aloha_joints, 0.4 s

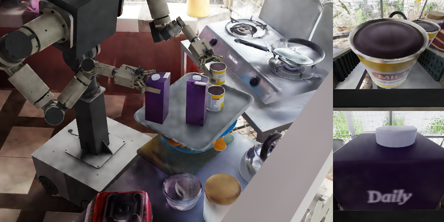R joints 139 -98 39 103 -31 -66 -137, 610 -191 356, 97 23 -7, 23 -97 0, 67. L joints -125 -96 143 -103 21 67 -37, 677 156 233, 84 -34 -42, -37 -93 1, 74. Base. Camera 1343 -1302 1326, -42 65 -63, 84 54 0
[-2.177, -1.670, 2.502, -1.802, 0.361, 1.169, -0.639, 0.98, 2.431, -1.715, 0.684, 1.792, -0.545, -1.160, -2.386, 0.88, 0.000, 0.000, 0.000]

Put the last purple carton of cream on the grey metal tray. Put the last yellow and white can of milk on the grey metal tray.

[-2.157, -1.695, 2.528, -1.781, 0.393, 1.145, -0.649, 0.44, 2.427, -1.764, 0.670, 1.731, -0.582, -1.137, -2.369, 0.35, 0.000, 0.000, 0.000]
